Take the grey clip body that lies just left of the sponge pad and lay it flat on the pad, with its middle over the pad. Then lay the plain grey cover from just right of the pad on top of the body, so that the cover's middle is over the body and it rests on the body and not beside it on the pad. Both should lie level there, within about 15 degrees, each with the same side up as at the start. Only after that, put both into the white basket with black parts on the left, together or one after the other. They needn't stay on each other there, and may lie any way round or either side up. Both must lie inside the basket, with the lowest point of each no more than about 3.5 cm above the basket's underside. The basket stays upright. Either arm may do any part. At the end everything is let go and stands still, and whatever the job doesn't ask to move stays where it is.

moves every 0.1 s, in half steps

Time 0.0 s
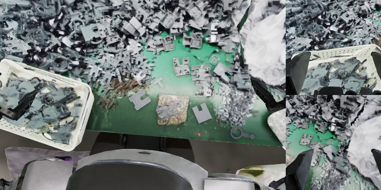C581 R565637284473560575595502532081e567631220 L432638282539558571588498453082e425637220

R478506503498488498500
R456512506494478497500
R419520511489460493500
R393526513486446490500
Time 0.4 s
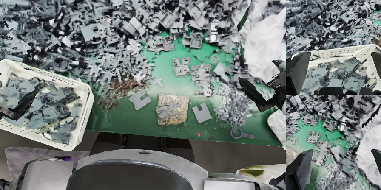C581 R556639286464564568589502546081e568630222 L432638282539558571588498453082e425637220

R372538510484434488500
R364546507484426486500
R367550502488420486500
R374556495490418485500
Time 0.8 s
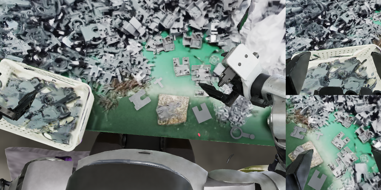C581 R533646288444572542561501580081e569628233 L432638282539558571588498453082e425637220

R389562487492418487492
R399564484496418488492
R410566480499418492491
R414564478499416494494
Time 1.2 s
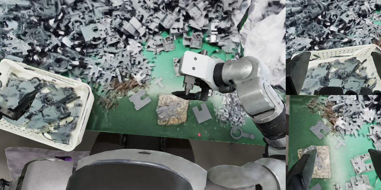C581 R515656285435575510516501599071e566628243 L432638282539558571588498453082e425637220

R421564473499416496491
R430564473501416496494
R440560474503422495493
R449554479503428495495
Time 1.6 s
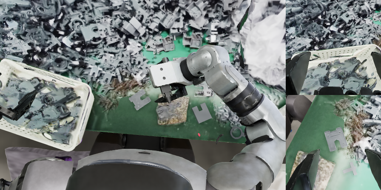C581 R502667280438575478468501595062e558631254 L432638282539558571588498453082e425637220

R463542483504444497495e460494548
R470530490504456499500e467490541
R485514494502476500500
R488502498500490502500
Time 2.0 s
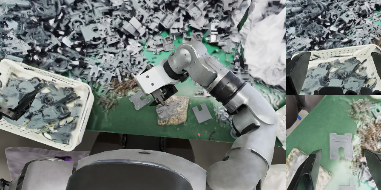C581 R498673278446577465448502585059e553631259 L432638282539558571588498453082e425637220

R494492503
R493488505
R493488505
R493488505
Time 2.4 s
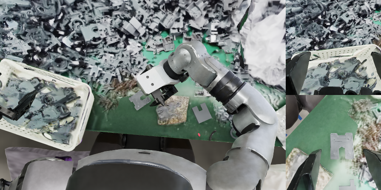C581 R498673278446577465447502585059e552631260 L432638282539558571588498453082e425637220

R493492505
R494494503
R496496503
hold
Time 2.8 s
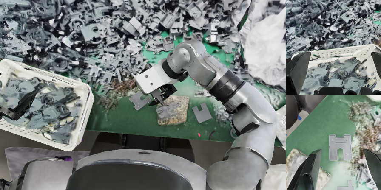C581 R497672278446577465447501585059e552631260 L432638282539558571588498453082e425637220

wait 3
R493518493
R486538486
R490552487500498498500
R499554492
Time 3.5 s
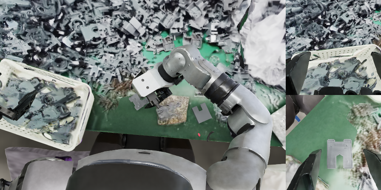C581 R495677277445575465446500584059e550633259 L432638282539558571588498453082e425637220

R506542497
R505532495
R505520495
R503514494
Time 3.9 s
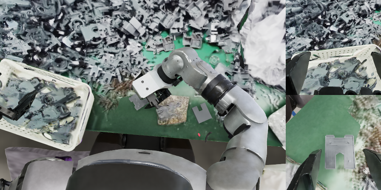C581 R495680277445576465446500584059e549634259 L432638282539558571588498453082e425637220

R503510495500500498474
R503508494500500498474
R503508494500498498486
R503508495500500498494
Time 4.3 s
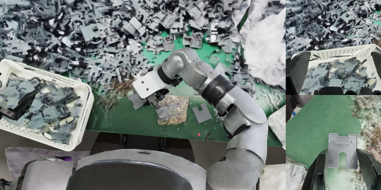C581 R495681277445576465446500584038e549634259 L432638282539558571588498453082e425637220

R503506495500500498494
R501506496500500498495
R503486495500502498505
R505468495500506498500
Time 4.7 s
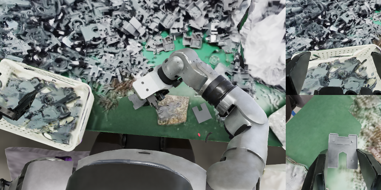C581 R495680277446577466447500585038e550634258 L432638282539558571588498453082e425637220

R519458491498526500500
R527452490498544502500
R533460489501558504500e567484442
R529464492503560504500e558484437
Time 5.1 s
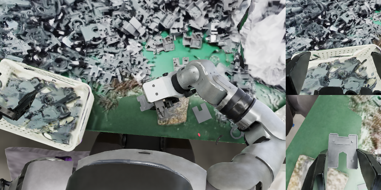C581 R501675274440577480471502596038e559632251 L432638282539558571588498453082e425637220

R525472492503550504500
R516476496503538504500
R510482503502522502500
R505488503502510502500
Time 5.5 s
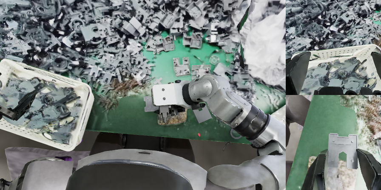C581 R504673273436577494492501600038e564631243 L432638282539558571588498453082e425637220

R501492504
R502496502
R502496502
R502496502
